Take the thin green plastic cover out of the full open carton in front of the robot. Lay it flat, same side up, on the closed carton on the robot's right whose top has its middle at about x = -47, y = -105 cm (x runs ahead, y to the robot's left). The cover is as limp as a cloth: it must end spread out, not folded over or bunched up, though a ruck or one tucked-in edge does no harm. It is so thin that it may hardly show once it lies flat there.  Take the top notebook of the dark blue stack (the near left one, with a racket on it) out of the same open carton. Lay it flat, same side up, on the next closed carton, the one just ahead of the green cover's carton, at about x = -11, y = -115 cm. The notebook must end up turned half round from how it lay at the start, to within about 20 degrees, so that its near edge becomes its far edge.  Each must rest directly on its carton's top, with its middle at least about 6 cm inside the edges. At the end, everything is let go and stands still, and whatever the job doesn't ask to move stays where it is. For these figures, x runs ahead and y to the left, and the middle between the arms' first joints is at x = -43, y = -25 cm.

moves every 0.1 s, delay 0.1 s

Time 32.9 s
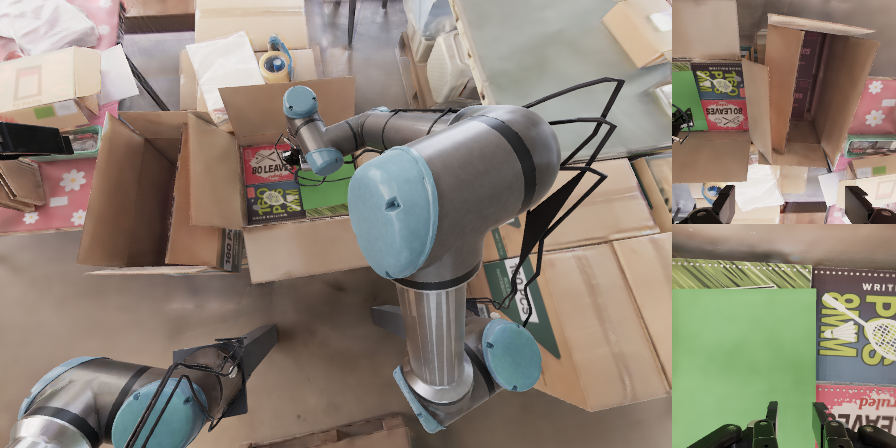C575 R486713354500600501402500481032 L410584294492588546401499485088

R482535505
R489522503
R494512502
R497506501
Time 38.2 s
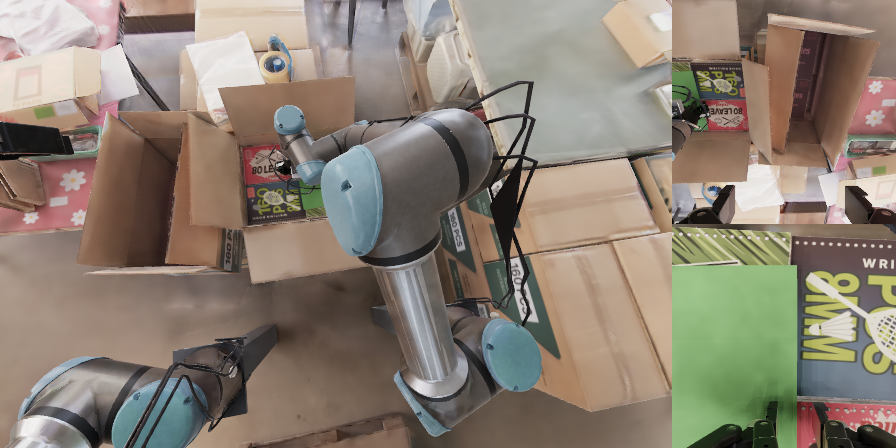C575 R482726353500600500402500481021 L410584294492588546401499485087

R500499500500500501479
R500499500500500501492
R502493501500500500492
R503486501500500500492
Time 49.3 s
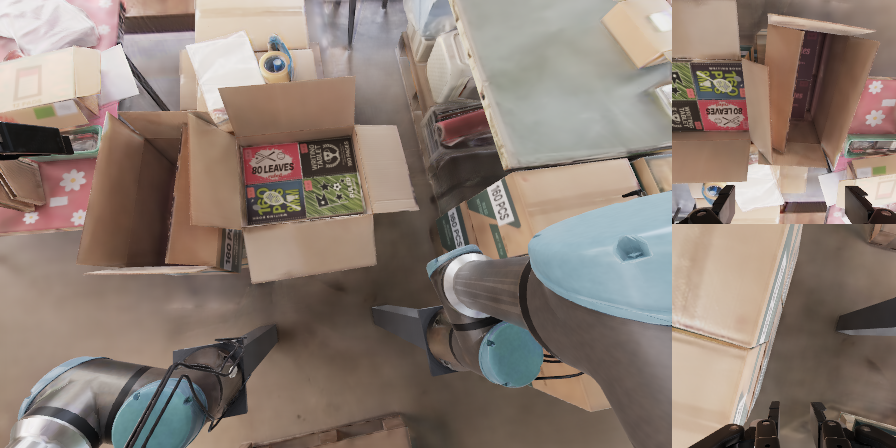C575 R650661291500600500410500456029 L410584294492588546401499485087

R409496577499483501500
R405498572499482501500
R401500566498481501500
R398502560498481501500
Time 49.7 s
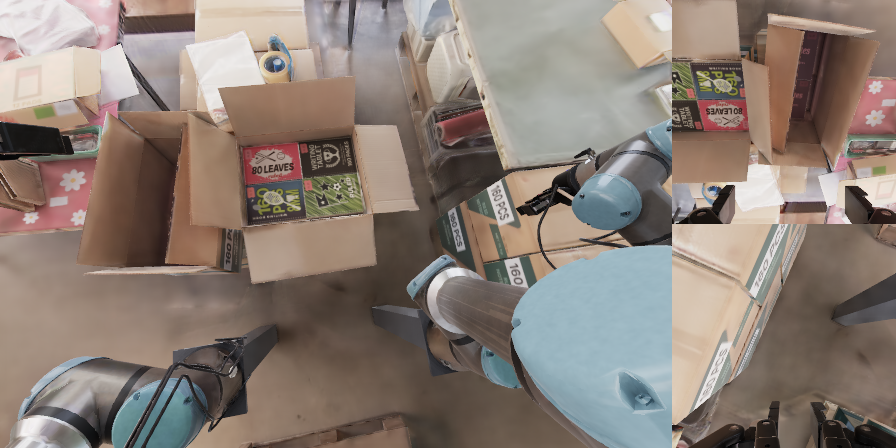C575 R628660310499600499417499444029 L410584294492588546401499485087

R394505553497480501505
R391507548497480501505
R388509540497479502505
R386511535497479502505
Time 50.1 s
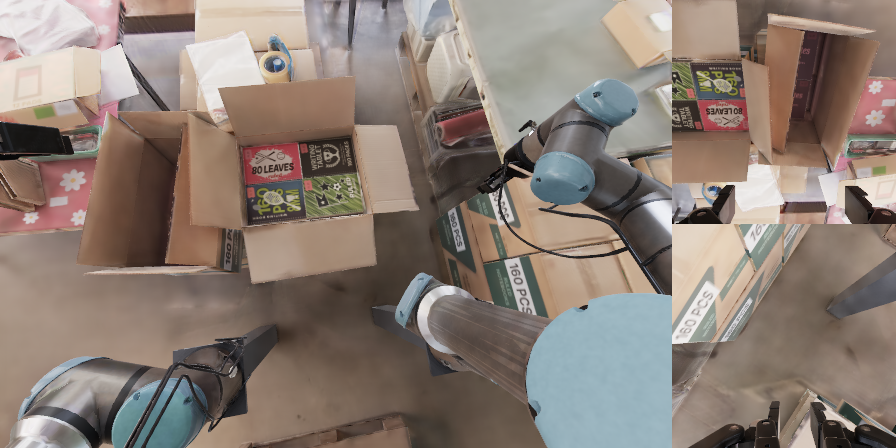C575 R602661323499600497428497431032 L410584294492588546401499485087

R385513528497478502500
R384515523496478502500
R383516520496478502500
R383517518496478502500
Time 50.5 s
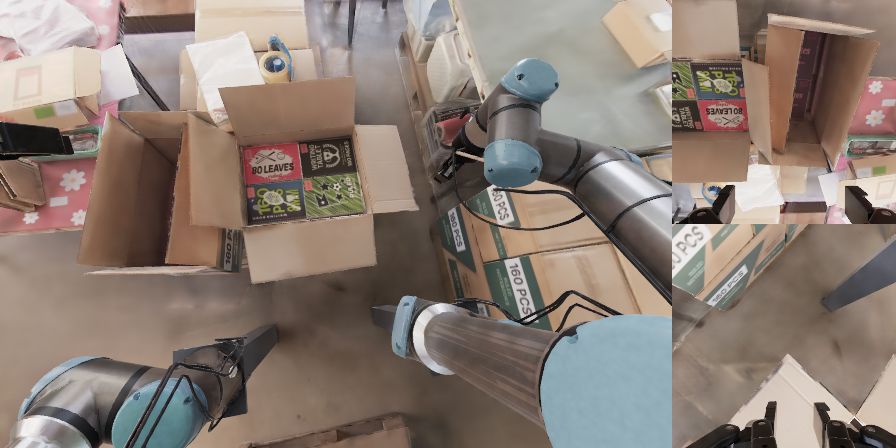C575 R571664330498600493444493417034 L410584294492588546401499485087

R383517517496478502500
R382517516496478502500
R382518516496478502500
R382518516496478502500
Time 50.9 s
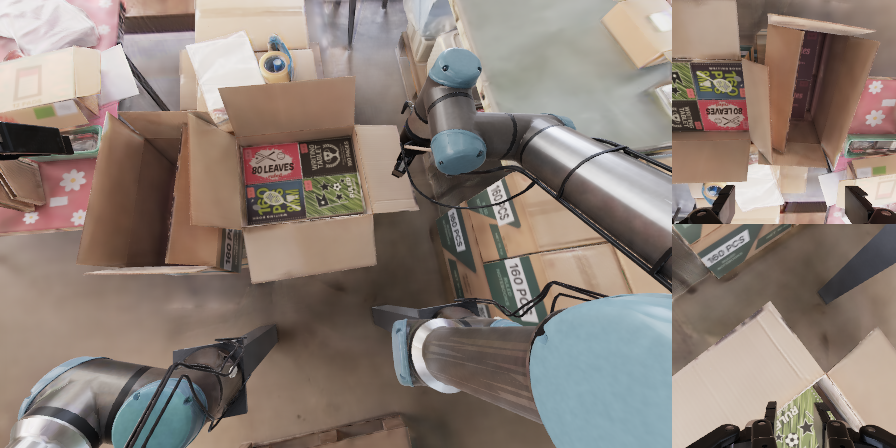C575 R547667334498600490458490410034 L410584294492588546401499485087

R382518516496479502500
R382518515496479502500
R384522514496479502500
R386527514496479502500
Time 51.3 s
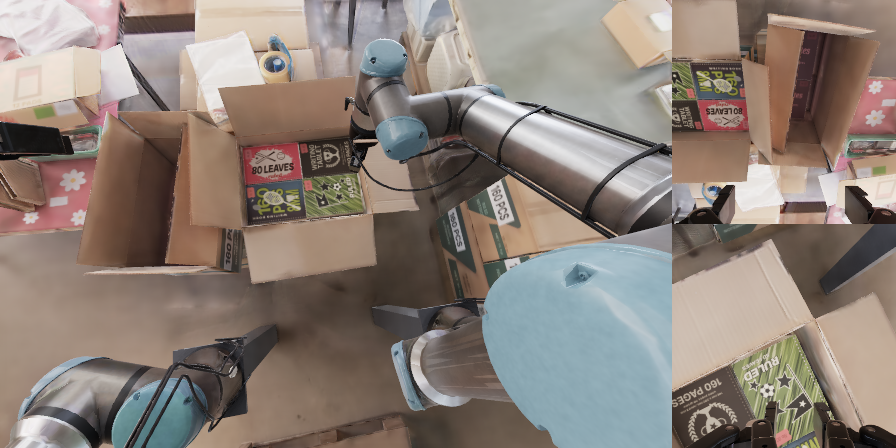C575 R518671338499599487475487404034 L410584294492588546401499485087

R392536512497479502500
R397544511497480501500
R406554508497481501500
R413562506498483501500
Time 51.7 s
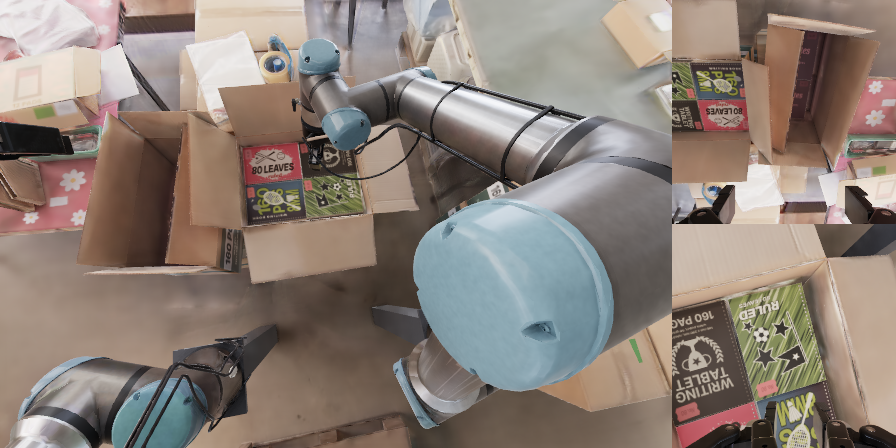C575 R493680341500599484492484402034 L410584294492588546401499485087

R423570504498485501500
R431576503499486501500
R441581501499488500500
R448584499499489500500
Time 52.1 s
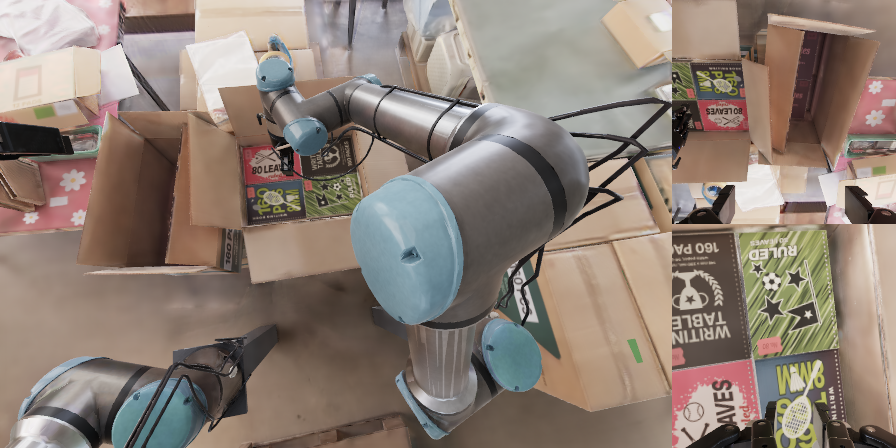C575 R474696342501599483505483402034 L410584294492588546401499485087

R455583498499490500500
R460582498500491500500
R468568498500493500500
R475555498500494500500
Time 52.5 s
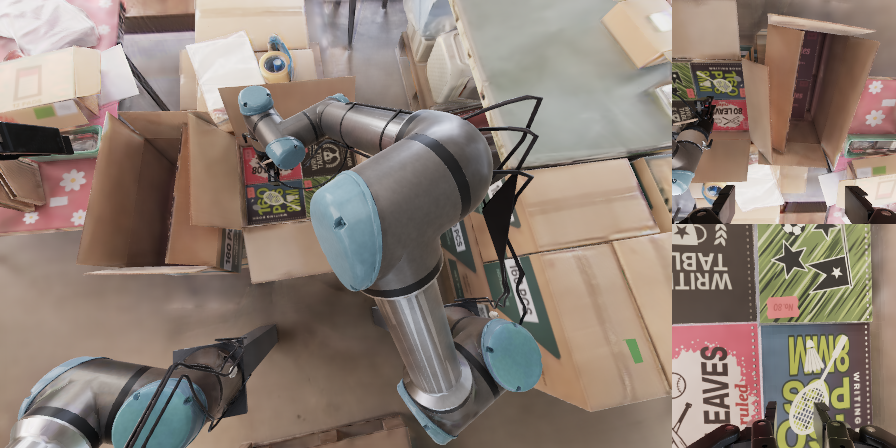C575 R464715341503598483512483402034 L410584294492588546401499485087

R484537498500496500500
R491523499
R495513499
R498507500
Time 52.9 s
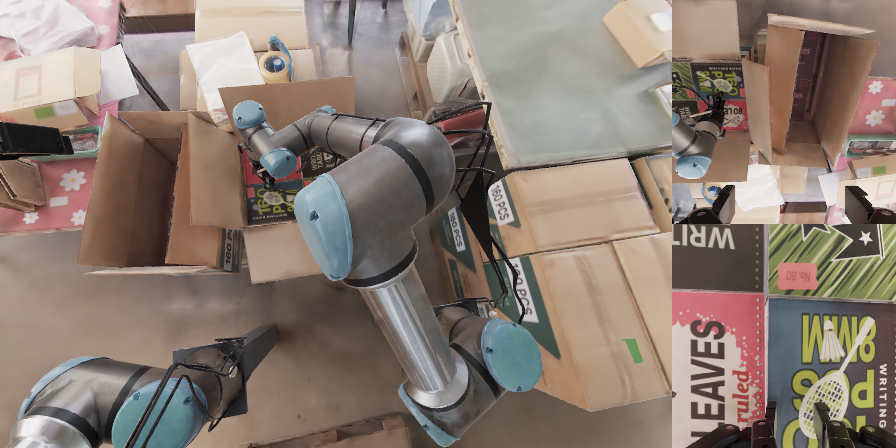C575 R460723341503598483515483403034 L410584294492588546401499485087

R499505500
R500503500
hold
hold
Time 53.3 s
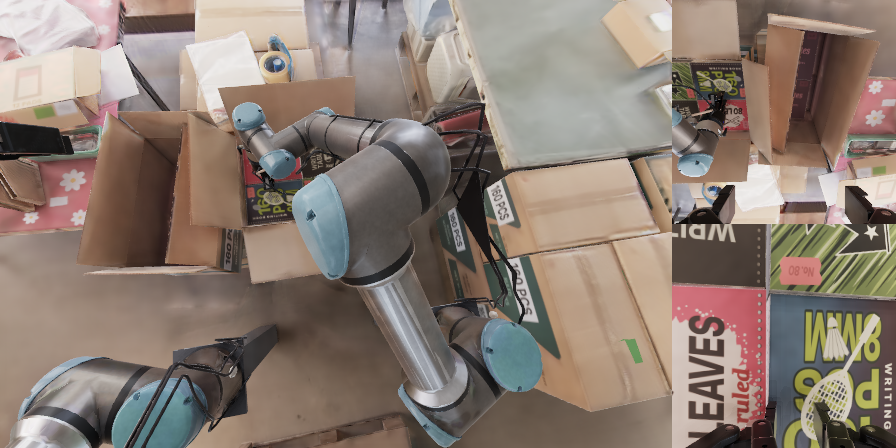C575 R459725341503598483516483403034 L410584294492588546401499485087

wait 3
R501500499
R502501498501501500500
R502502498502501500500
R502503498
R501503498503501501500
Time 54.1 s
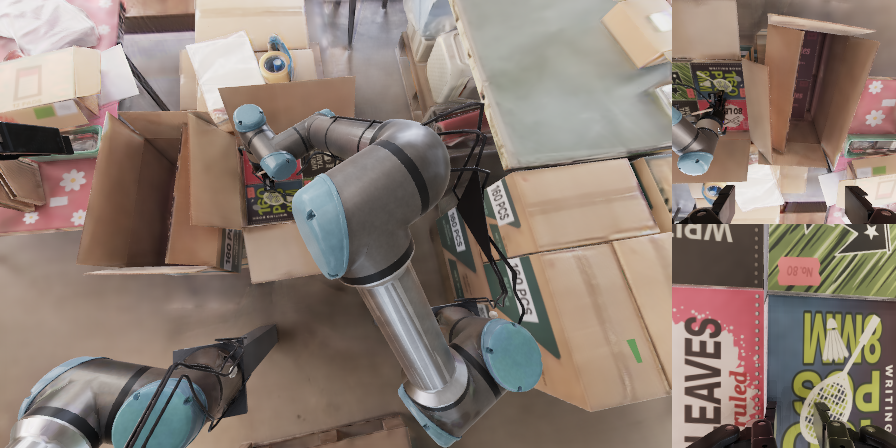C575 R460725341503599484515483403034 L410584294492588546401499485087

R501504498
R500504498
R500505499
R500505499
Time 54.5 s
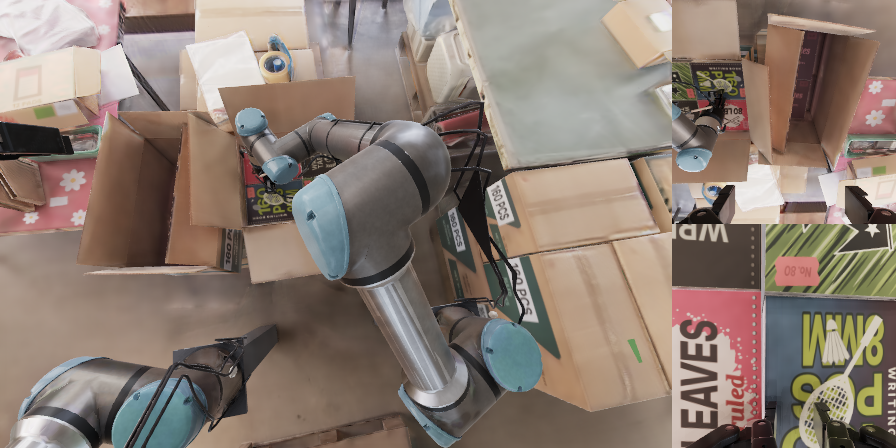C575 R460727340502599485515485402034 L410584294492588546401499485087

R499505499
R500506499
R500507499
R500507499
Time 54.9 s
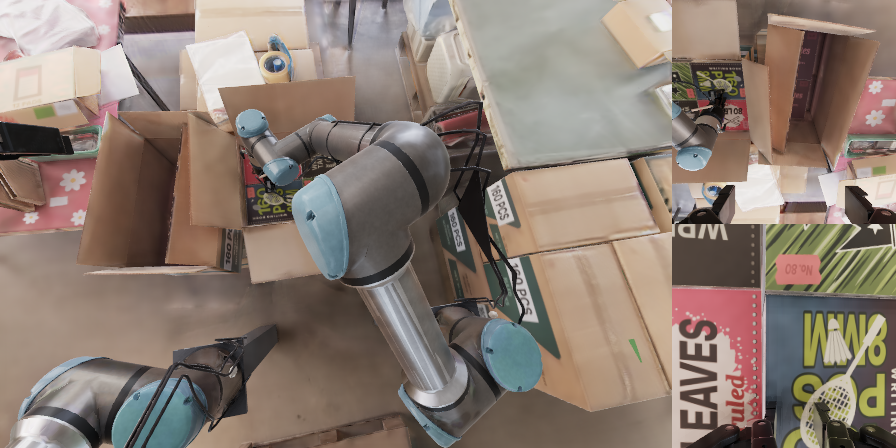C575 R460727340502599486515486402034 L410584294492588546401499485087

R500506499
R500506499
R500505499
R500505499
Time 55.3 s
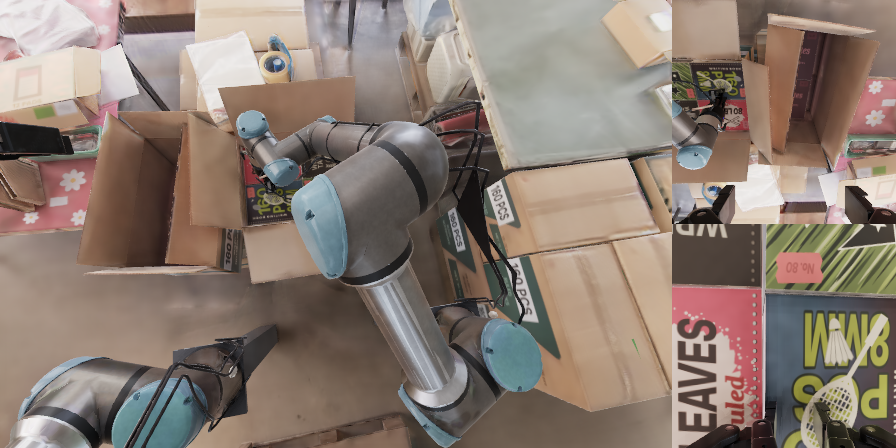C575 R460728340502599486515486402034 L410584294492588546401499485087

R500504499
R500503499
R500503499
R500502498
R500502498
R500502498
R500502498
R500501498
R500501498
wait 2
R500496499494500499500
R500492499488500498500
R500493501488500498500
R500495504491500499500
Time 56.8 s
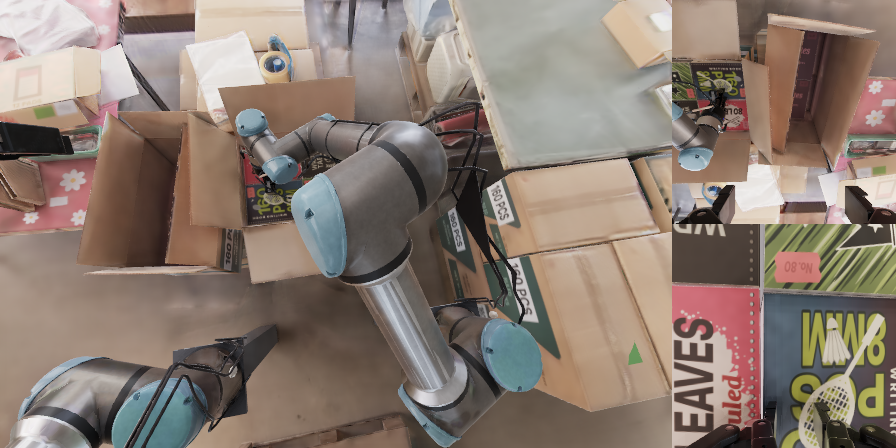C575 R460727340503598479515479403034 L410584294492588546401499485087

R500498504494500499500
R499501504497500500500
R499503505
R499503505
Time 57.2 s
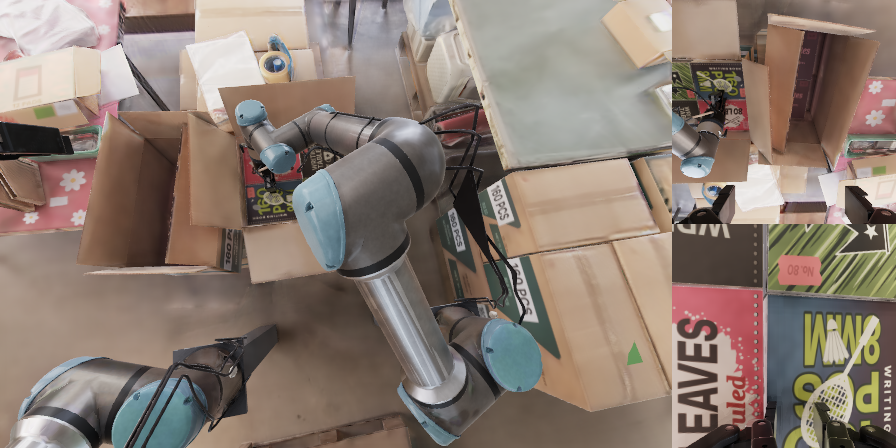C575 R460727341504597476515476404034 L410584294492588546401499485087

R499504503
R500504502
R500504500
R501504500
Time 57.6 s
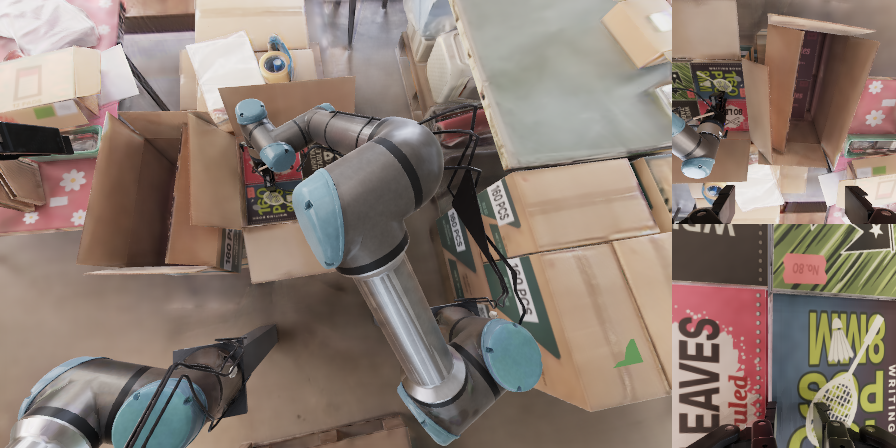C575 R460727342504597476515476404034 L410584294492588546401499485087

R501504499
R501504498
R501503497
R501503496
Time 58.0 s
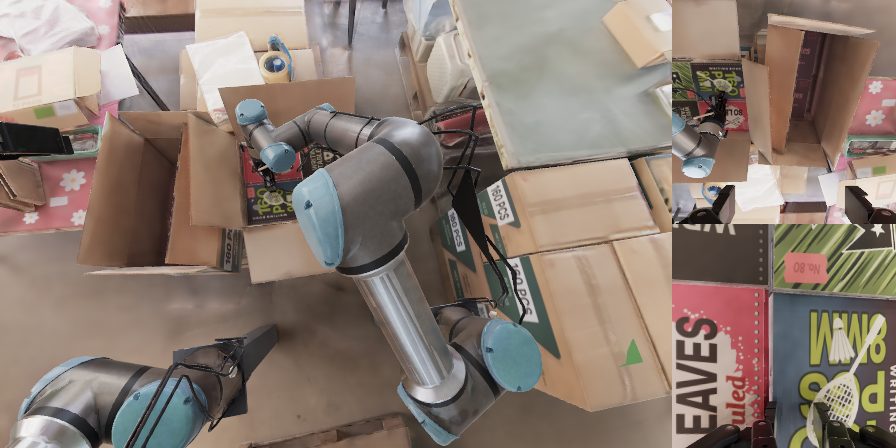C575 R460728342503597476515476404034 L410584294492588546401499485087

R502503495
R502503494
R502502494
R501502494
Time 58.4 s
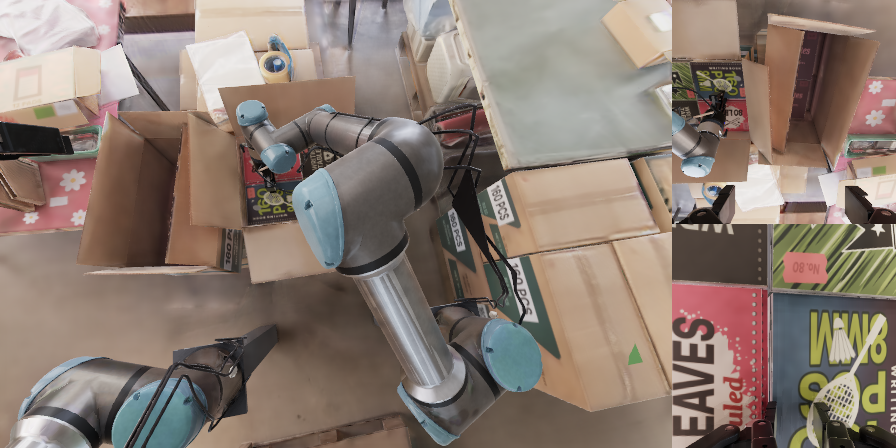C575 R460728341503597476515476404034 L410584294492588546401499485087

R501501493
R501501493
R501501493
R501501494
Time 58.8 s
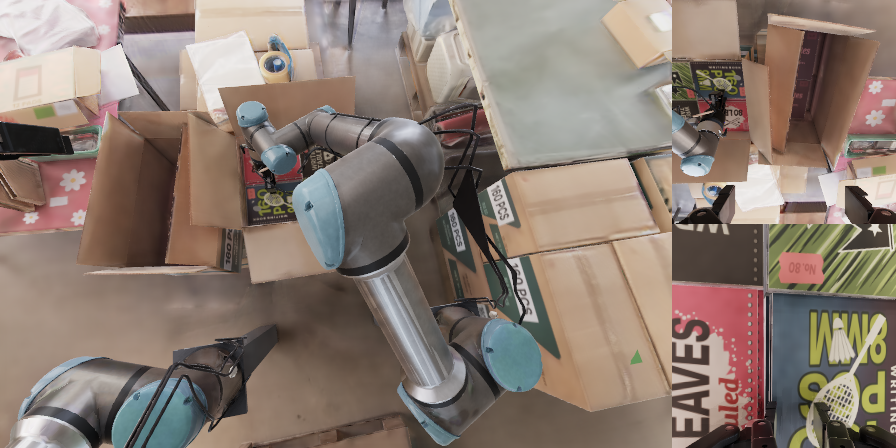C575 R460728340503597476515476404034 L410584294492588546401499485087

R500501495
R500501496
R500501497
R500501497
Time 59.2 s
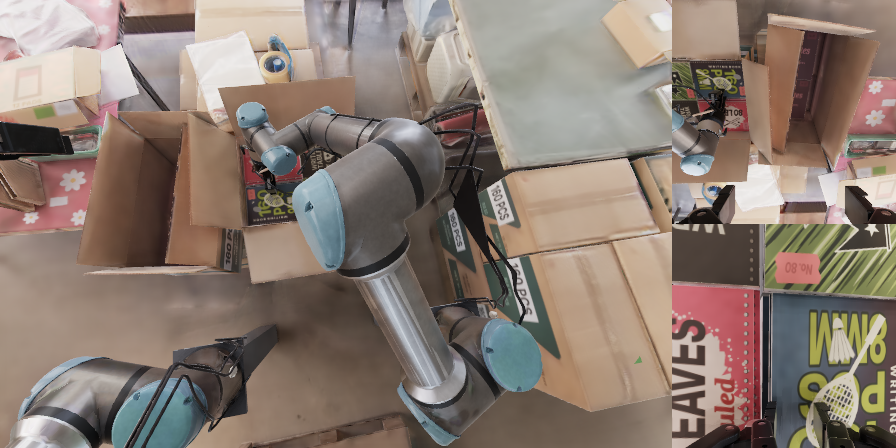C575 R460728340503597476515476404034 L410584294492588546401499485087

R500501497
R500501498
R500501498
R500501498
R500501498
R500501498
R500502498
R500499498504500500500
R500497499509500501500
R500497500512500501500
R499496502514500502500
R499497503511500502500
R499498503508500501500
